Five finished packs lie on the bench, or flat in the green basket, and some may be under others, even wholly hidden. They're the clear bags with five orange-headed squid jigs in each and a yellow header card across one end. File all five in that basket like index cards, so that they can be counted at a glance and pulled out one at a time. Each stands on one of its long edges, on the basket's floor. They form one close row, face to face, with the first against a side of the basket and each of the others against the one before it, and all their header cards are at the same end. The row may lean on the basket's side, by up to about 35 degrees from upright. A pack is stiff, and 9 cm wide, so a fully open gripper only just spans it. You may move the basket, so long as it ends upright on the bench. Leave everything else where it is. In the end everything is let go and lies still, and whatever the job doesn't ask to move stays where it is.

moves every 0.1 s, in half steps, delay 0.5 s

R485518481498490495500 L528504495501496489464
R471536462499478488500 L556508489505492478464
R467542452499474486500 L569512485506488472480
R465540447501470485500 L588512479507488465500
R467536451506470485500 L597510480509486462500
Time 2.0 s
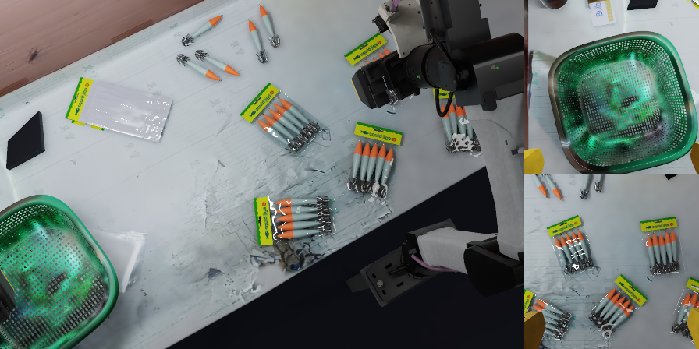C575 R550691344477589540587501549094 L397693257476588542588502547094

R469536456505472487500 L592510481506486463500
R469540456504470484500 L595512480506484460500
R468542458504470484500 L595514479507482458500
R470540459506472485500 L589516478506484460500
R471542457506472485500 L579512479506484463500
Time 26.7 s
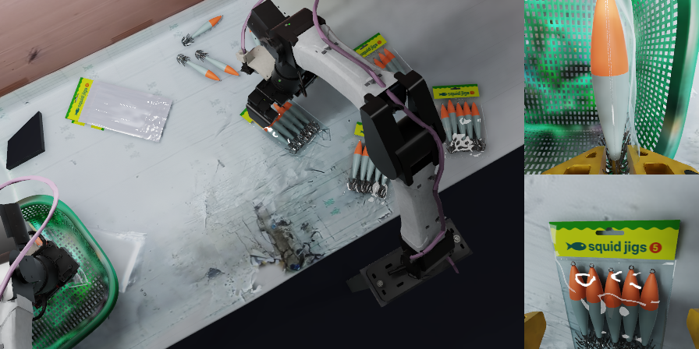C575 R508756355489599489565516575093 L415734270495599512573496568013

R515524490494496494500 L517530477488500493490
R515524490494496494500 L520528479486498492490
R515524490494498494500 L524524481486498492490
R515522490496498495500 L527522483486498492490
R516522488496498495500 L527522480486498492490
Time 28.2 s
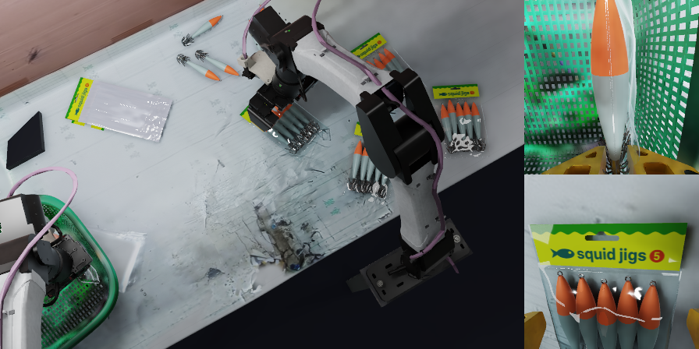C575 R509761355489599489565516575093 L417745273497600506577498564013

R505504496 L510510478489498494490
L508504486493498496490
L505500491
L503500495
R498496504
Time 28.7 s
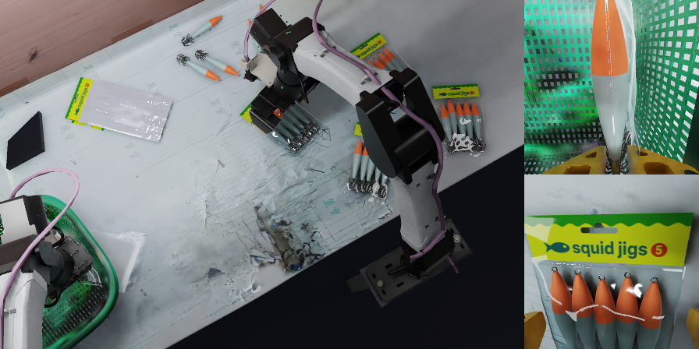C575 R510762354490599487564516575093 L417747271498600504576499565013

R498498504
R498498504
R498498504
R498496504
R498498504
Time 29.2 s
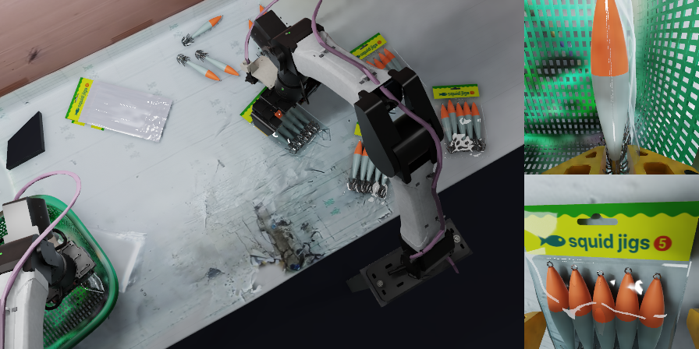C575 R511763353492599486564516575093 L418747269499600500575501566013

R498498504
R487498502504498502500 L498500499500500500517
R478498502507498504500 L495500497500500500517
R476498498505498503500 L495496497500500500514
R478500495 L497492496
R479500489 L497478494
R480498487 L498464492
R485504490505502496500 L496442495
R489508492509502491500 L493420501506502501500
R491512495514502487500 L511406508511504497500
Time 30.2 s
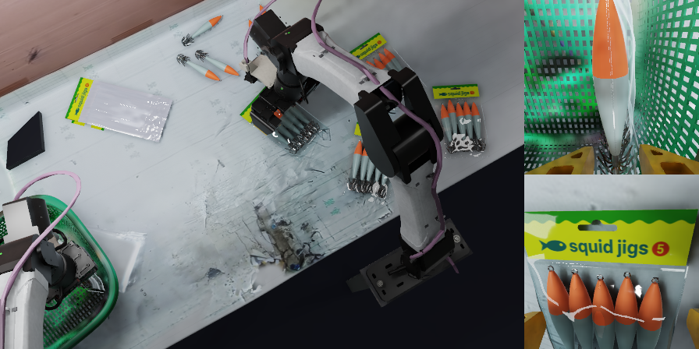C575 R510763354491599487564515575093 L418747269499600500575501566029

R494514494515502485500 L528408508514506491500
R497514494511504488500 L532430504509506491500
R499514493510504490500 L538442505510508490500
R501514494507506490500 L541450508511508488500
R502514492507504490500 L539450512514508487500
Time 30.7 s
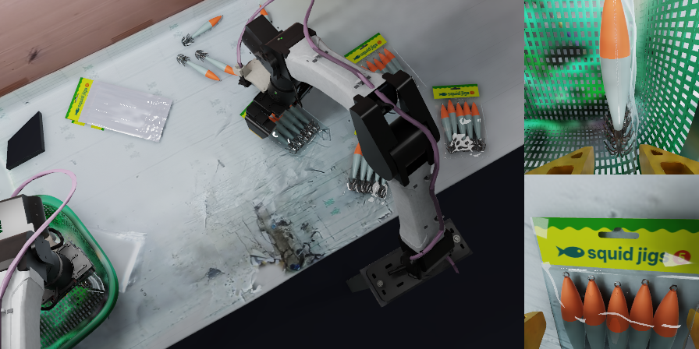C575 R508763353494599491562511577093 L418740269500600499575501566029

R500512491506504492500 L534452514516506488500
R500512491506504494500 L530456512515506490500
R500510491503504495500 L526460512514504491500
R500508491 L523462512513504493500
R500506491 L521464511513504493500
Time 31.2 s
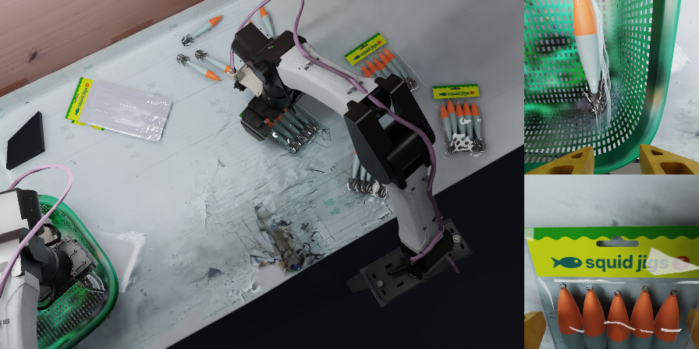C575 R507764353500600496563503578093 L424732269506600501577494563029

R499506490 L521464511513504493500
R499506490 L519466510513504493500
R500504491 L517466511514504496500
R499502493 L510470510513502498500
L509472509512502499500
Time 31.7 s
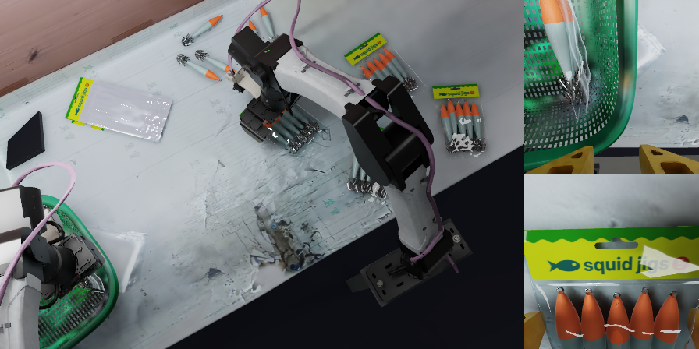C575 R507764353502600499563499577093 L428729271512599504578488561029

L505472507512502499500
L504474509512502499500
L504474509512502499500
L502474508512502499500
L503476506511502501500
